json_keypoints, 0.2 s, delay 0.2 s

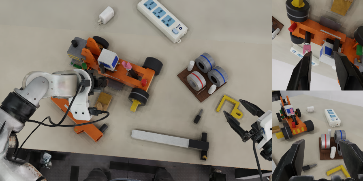R 306 -216 160, 68 71 -21, 72 -69 0, 47. L 332 132 139, 42 -33 -85, 5 94 -34, 30. Camera 60 -6 935, 32 5 -95, 15 -99 0
{"right": {"points": [224.8, -300.6, 184.8, 281.6, -192.4, 160.2, 330.2, -238.8, 160.1]}, "left": {"points": [282.0, 171.0, 240.6, 333.6, 155.1, 130.6, 331.3, 108.3, 147.6]}}

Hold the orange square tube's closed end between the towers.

{"right": {"points": [224.7, -300.3, 184.7, 281.2, -191.9, 160.2, 330.5, -238.9, 160.2]}, "left": {"points": [273.5, 204.5, 232.6, 272.8, 200.4, 108.8, 295.7, 146.2, 125.6]}}
